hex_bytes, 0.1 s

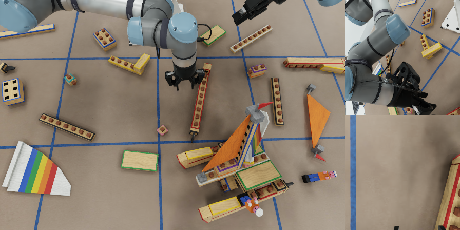R 84 740 453, 11 99 1, 99 -11 5, 54. L 221 492 548, -77 58 -28, 39 77 51, 53. Camera 816, 4 91 41, 100 -5 0

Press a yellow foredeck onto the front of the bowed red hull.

8307A47D87CA7E87A6633800800800800800800630
